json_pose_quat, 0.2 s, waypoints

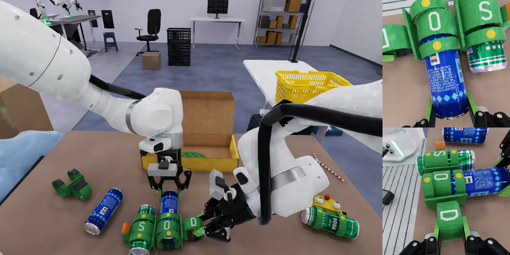R 243 -18 42, 0 78 -63, 100 0 0, 34. L 347 74 31, -37 -2 -93, -3 100 -1, 54. Camera -113 2 595, 84 1 -54, 2 -100 1
{"right": {"position": [0.243, -0.018, 0.042], "rotation": [0.304, -0.637, -0.639, -0.305], "gripper": 0.034}, "left": {"position": [0.347, 0.074, 0.031], "rotation": [0.189, 0.012, -0.982, 0.007], "gripper": 0.054}}

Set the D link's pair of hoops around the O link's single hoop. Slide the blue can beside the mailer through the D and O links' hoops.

{"right": {"position": [0.254, -0.018, 0.043], "rotation": [0.303, -0.640, -0.636, -0.306], "gripper": 0.000}, "left": {"position": [0.354, 0.076, 0.031], "rotation": [0.189, 0.020, -0.982, 0.009], "gripper": 0.013}}
